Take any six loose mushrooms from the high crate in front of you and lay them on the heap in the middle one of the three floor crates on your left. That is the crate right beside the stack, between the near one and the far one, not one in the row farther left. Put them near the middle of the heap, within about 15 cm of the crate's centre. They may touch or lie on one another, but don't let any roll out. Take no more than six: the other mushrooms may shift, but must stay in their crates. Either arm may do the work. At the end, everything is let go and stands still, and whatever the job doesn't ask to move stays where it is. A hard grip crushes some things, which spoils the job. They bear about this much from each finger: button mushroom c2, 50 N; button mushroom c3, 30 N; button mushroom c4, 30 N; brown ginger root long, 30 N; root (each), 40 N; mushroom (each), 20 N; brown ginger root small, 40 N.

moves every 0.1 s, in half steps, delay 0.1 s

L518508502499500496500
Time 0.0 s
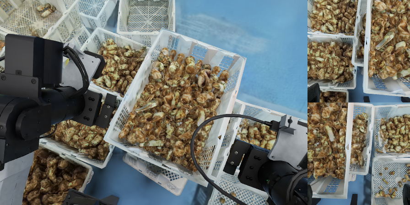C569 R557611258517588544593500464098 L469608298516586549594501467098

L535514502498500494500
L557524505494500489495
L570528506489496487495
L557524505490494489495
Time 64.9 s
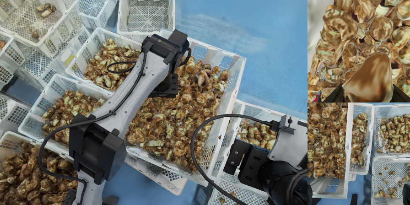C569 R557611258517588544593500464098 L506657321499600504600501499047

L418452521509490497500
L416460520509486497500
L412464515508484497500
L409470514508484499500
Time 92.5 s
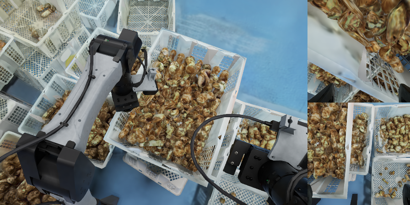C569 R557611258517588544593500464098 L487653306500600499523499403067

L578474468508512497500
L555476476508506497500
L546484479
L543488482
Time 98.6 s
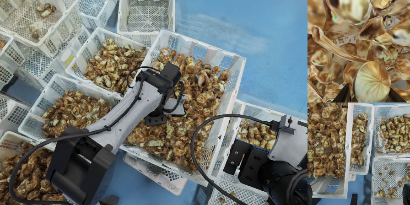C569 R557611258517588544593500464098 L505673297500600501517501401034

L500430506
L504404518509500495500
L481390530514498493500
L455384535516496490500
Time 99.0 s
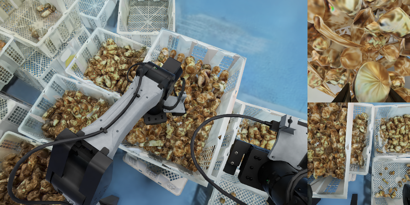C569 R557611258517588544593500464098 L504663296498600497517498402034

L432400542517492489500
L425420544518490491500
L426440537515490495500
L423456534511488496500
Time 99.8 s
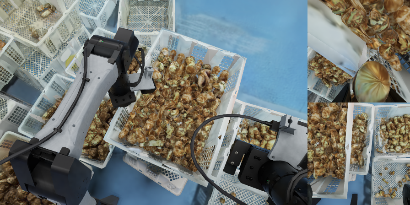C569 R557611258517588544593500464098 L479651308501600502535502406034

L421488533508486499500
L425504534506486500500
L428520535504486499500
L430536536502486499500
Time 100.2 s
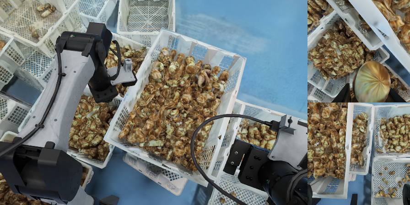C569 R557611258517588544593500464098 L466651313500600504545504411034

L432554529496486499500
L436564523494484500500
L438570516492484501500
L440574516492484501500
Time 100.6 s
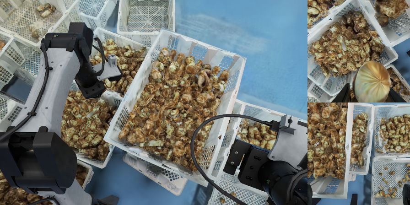C569 R557611258517588544593500464098 L455659319500600504554504416034

L441576513494482500500
L443578512494482500500
L444580510493482498500
L444582510495480498500
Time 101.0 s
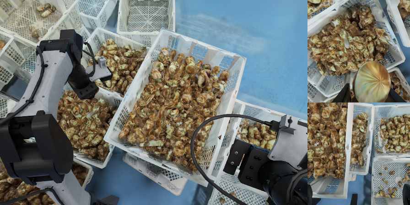C569 R557611258517588544593500464098 L446670323500600504561503421034

L447582506496480499500
L448584504494478500500
L451584505493478498500
L451586505495478498500
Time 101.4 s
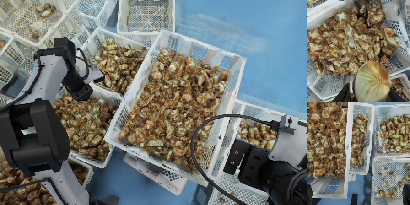C569 R557611258517588544593500464098 L438682326499600503569503427034

L451586505495476498500
L454586502495476498500
L456586503495476498500
L457586505497476499500
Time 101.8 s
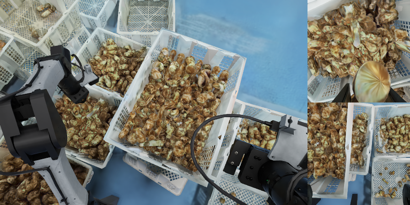C569 R557611258517588544593500464098 L430695329499600502576502435034

L458586507497476499500
L458584509497476499500
L460584508497480499500
L459582517502482499500
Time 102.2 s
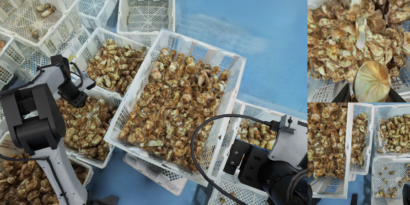C569 R557611258517588544593500464098 L424710329500600499583500444034

L461578521503482501500
L466580517503486501500
L471582515503488501500
L476578511502492499500
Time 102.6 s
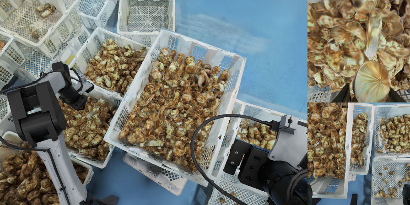C569 R557611258517588544593500464098 L420724331499600500586501449034

L480554509502494499500
L484544508
L485538512
L487540511
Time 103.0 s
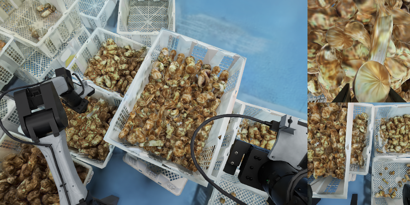C569 R557611258517588544593500464098 L419732332499600500586501450034

L489538506
L489534504
L488522509
L488520509
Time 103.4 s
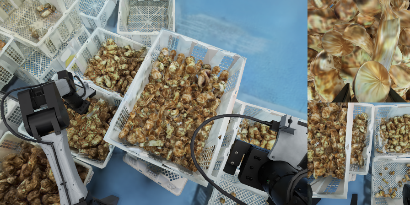C569 R557611258517588544593500464098 L419737331500600499587500450034

L488520509
L488524509
L489526506
L489522506
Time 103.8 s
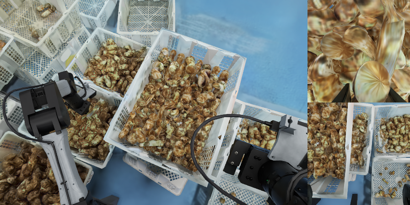C569 R557611258517588544593500464098 L419739331499600500587500450034

L489516506503496501518
L488510509503496501518
L488508509503496501509
L489508506
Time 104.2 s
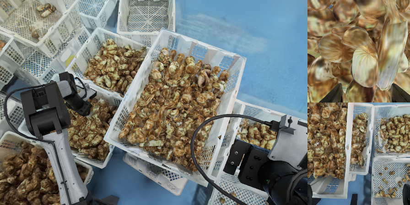C569 R557611258517588544593500464098 L419740332499600500587501450051

L491510503
L492508501
L492504501
L494502502
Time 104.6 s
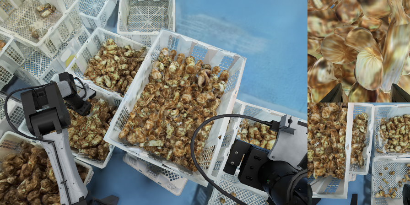C569 R557611258517588544593500464098 L418741332499600500587501451051

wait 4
L501482502
L500464500
L500432500504498501500
L499402503510498503500
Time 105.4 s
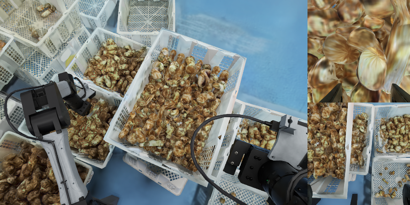C569 R557611258517588544593500464098 L418741332499600500587501451051

L499370503523492511500
L499354504536488517500
L507356489540486517500
L515366471540484515500
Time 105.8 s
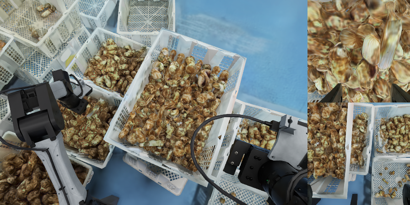C569 R557611258517588544593500464098 L417722332492598517589515457051

L522386456525490510500
L527400450510494505500
L522420462505498502500
L522436467
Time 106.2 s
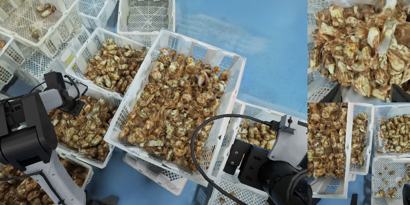C569 R557611258517588544593500464098 L418707327487595527591523464051

L518458474
L516472479
L514480486
L514480486
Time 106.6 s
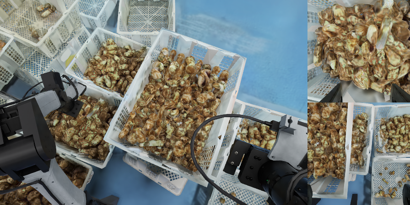C569 R557611258517588544593500464098 L418704325487595527591523465051

L514480486
L514480486
L509482495
L506488500
L508496497
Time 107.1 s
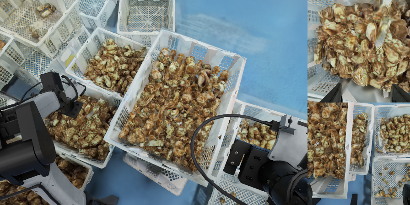C569 R557611258517588544593500464098 L419702324486595528591523465051

L507502495
L504500499
hold
hold
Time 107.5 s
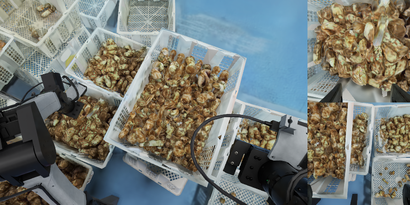C569 R557611258517588544593500464098 L420702323487595527591523464051

hold
hold
hold
hold
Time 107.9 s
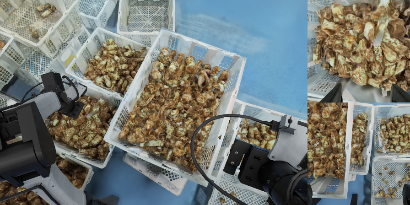C569 R557611258517588544593500464098 L420702323487595527591523464051

hold
hold
hold
hold
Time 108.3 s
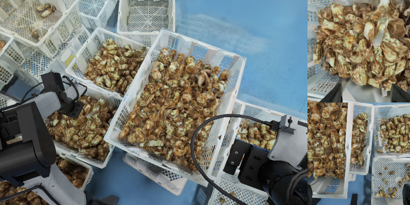C569 R557611258517588544593500464098 L420702323487595527591523464051

hold
hold
hold
hold
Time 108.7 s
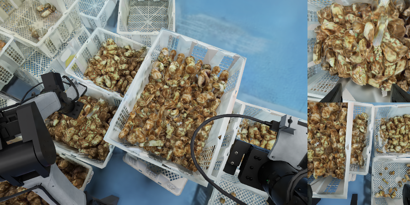C569 R557611258517588544593500464098 L420702323487595527591523464051

done
